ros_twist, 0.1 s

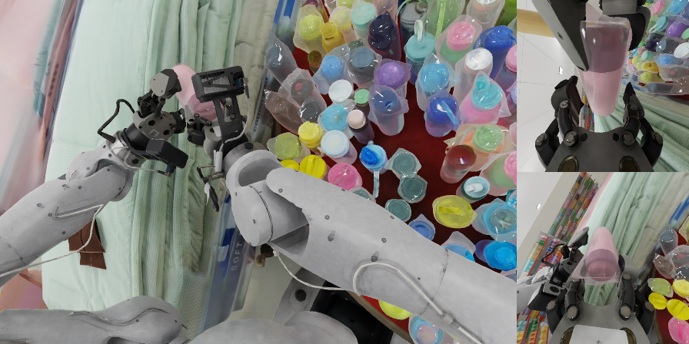R 422 290 537, 43 89 -18, 58 -42 -70, 55. L 445 343 528, 89 -45 -10, -17 -11 -98, 75. Camera 359 -92 977, -1 47 -88, 37 -82 -44

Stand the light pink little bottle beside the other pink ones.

right_twist: {linear: {x: 0.000, y: 0.000, z: 0.000}, angular: {x: 0.00, y: 0.00, z: 0.00}}
right_gripper: {position: 0.036}
left_twist: {linear: {x: -0.088, y: 0.035, z: 0.018}, angular: {x: 0.00, y: 0.00, z: 0.00}}
left_gripper: {position: 0.076}
